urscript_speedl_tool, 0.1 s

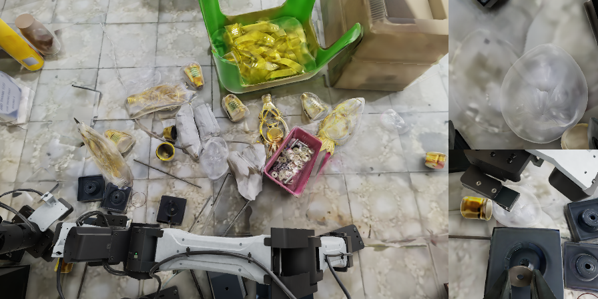R -307 616 -27, -73 68 5, 6 0 100, 17. L -462 702 -15, -2 100 9, 82 7 -56, 98. Camera 765, 0 96 29, 100 0 0

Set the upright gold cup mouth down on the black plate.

speedl(in_tool([-0.002, 0.001, 0.004, 0.00, 0.00, 0.00]), a=5) # right
rq_move(255) # right
speedl(in_tool([0.005, -0.001, 0.004, 0.00, 0.00, 0.00]), a=5) # left
rq_move(1) # left
